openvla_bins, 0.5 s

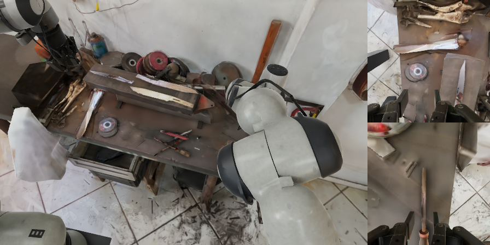R 304 16 1097, 1 54 84, 97 18 -13, 32. L -409 -200 909, 13 57 81, 25 -81 53, 44. Camera 957, 0 -54 -84

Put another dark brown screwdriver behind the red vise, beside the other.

93 115 73 129 95 80 94 128 128 128 128 128 128 128
